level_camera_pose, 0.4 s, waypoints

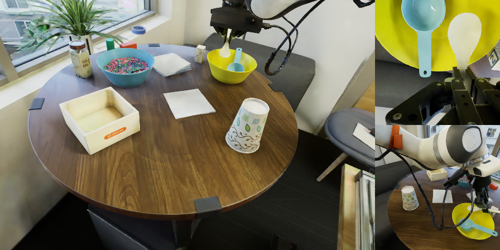R 165 279 756, 10 88 46, -98 1 19, 11. Camera 400, 6 67 74, 100 -10 0
R541570439510588546402501519011

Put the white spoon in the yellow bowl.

R541580439509588546402500520000
